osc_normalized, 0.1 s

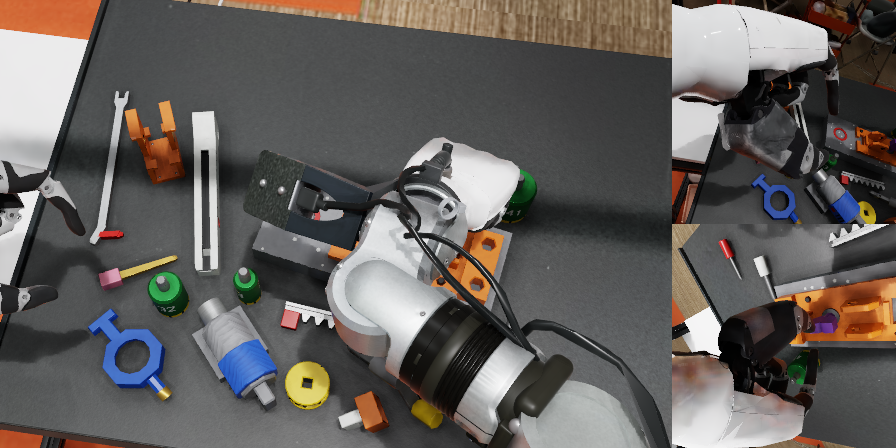R 402 -69 95, -1 2 -100, 96 -28 -1, 22, tips 11 86 182, 0 123 182, -11 82 116, -28 85 117, -46 87 119. L 280 191 216, -1 -75 -66, -95 22 -23, 40, tips 6 -73 186, -4 -131 182, -16 -84 118, -33 -83 117, -51 -87 118. Camera 93 -33 765, 40 6 -91, 14 -99 0

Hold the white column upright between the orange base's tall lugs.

[0.000, 0.000, 0.000, 0.000, 0.000, 0.000, 0.35, 0.000, 0.000, 0.000, 0.000, 0.000, 0.000, 0.000, 0.000, 0.000, 0.000, 0.000, 0.000, 0.000, 0.000, 0.000, 0.001, -0.007, 0.000, -0.010, -0.002, -0.001, 0.21, 0.000, 0.000, 0.000, 0.000, 0.000, 0.000, 0.000, 0.000, 0.000, 0.000, 0.000, 0.000, 0.000, 0.000, 0.000]
